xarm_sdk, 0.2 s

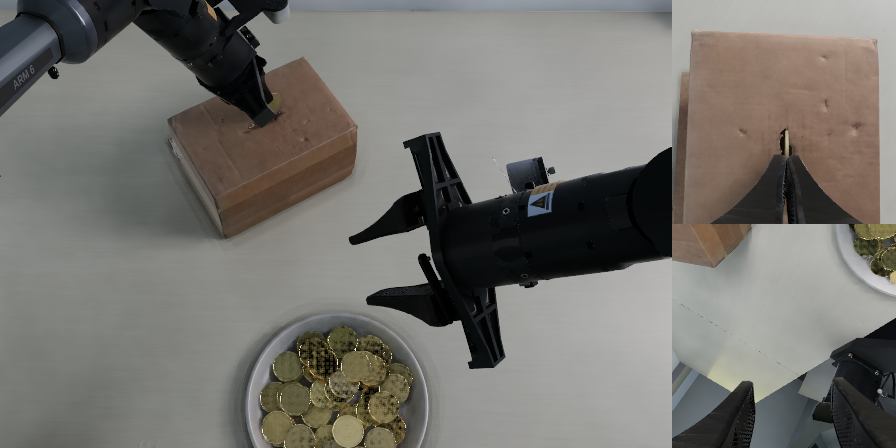R 183 -35 255, 11 72 -68, -83 -31 -46, 41. L 436 94 150, 21 -35 -91, -83 -56 3, 0. Camera 4 -8 663, 47 2 -88, 3 -100 0
right.set_servo_cartesian([183.0, -35.3, 254.8, -145.8, 34.6, -48.5])
right.set_gripper_position(349)
left.set_servo_cartesian([435.7, 93.8, 150.5, 178.3, -24.1, -55.3])
left.set_gripper_position(4)

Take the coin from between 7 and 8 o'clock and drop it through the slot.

right.set_servo_cartesian([183.1, -35.2, 254.7, -145.9, 34.6, -48.5])
right.set_gripper_position(345)
left.set_servo_cartesian([435.6, 94.9, 143.7, 178.4, -24.1, -55.5])
left.set_gripper_position(0)
